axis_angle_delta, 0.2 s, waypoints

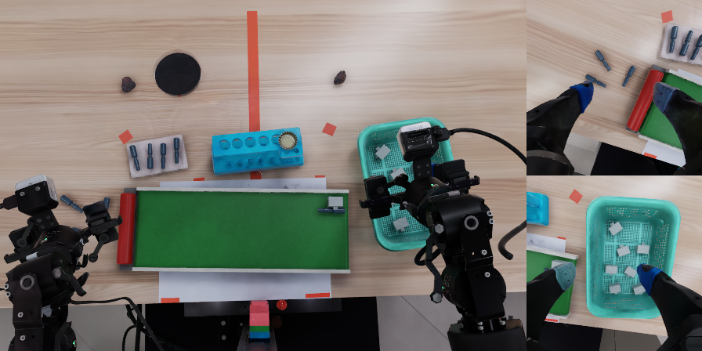R 273 -223 124, 43 4 -90, 17 -98 4, 74. L 227 282 108, 47 13 -87, 30 -95 2, 69. Camera 159 3 856, 16 -2 -99, -3 -100 1

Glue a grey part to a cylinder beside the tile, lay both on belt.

right position: 1.9 -0.2 -1.2; rotation: -0.24 0.55 0.80 10.0; gripper: 6.2
left position: 0.7 0.7 -1.3; rotation: -0.19 0.22 0.96 8.8; gripper: 5.4
